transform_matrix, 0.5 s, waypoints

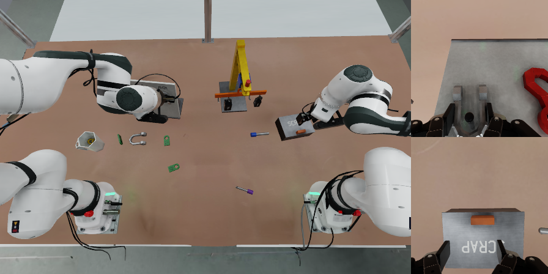R 328 -453 122, 1 -3 -100, -18 98 -3, 68. L 436 219 172, 54 -6 -84, 12 99 0, 47. Camera -53 19 935, 36 1 -93, -1 -100 -1
right matrix: -0.984 -0.176 0.006 0.328 -0.176 0.984 -0.027 -0.453 -0.001 -0.027 -1.000 0.122; gripper: 0.068
left matrix: -0.831 0.118 0.543 0.436 0.099 0.993 -0.064 0.219 -0.547 0.001 -0.837 0.172; gripper: 0.047

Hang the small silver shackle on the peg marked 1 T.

right matrix: -0.984 -0.181 0.002 0.328 -0.181 0.983 -0.021 -0.453 0.002 -0.021 -1.000 0.122
left matrix: -0.831 0.125 0.543 0.415 0.103 0.992 -0.070 0.224 -0.547 -0.002 -0.837 0.190; gripper: 0.007
